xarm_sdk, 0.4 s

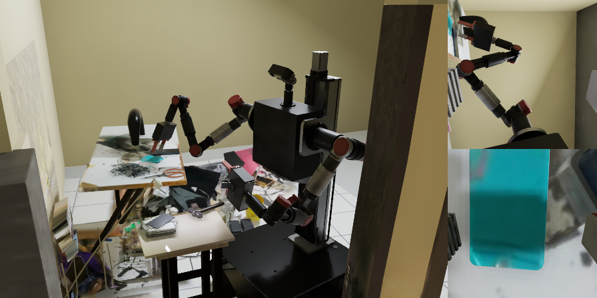R 432 -599 168, 35 -17 -92, -79 -58 -19, 70. L 451 106 297, 1 -97 26, 0 26 97, 70. Base. Head -12 53. Camera 1205 1292 904, -50 -79 -34, -84 54 0
right.set_servo_cartesian([432.4, -599.2, 167.8, -168.2, -19.9, -58.0])
right.set_gripper_position(850)
left.set_servo_cartesian([451.1, 105.6, 297.2, 75.0, 0.0, 0.6])
left.set_gripper_position(850)
base.move(0.0, 0.0, 0.0)
head.move(-11.5, 52.6)

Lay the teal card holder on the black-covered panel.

right.set_servo_cartesian([435.0, -599.6, 164.2, -168.3, -20.0, -58.1])
head.move(-11.4, 52.5)
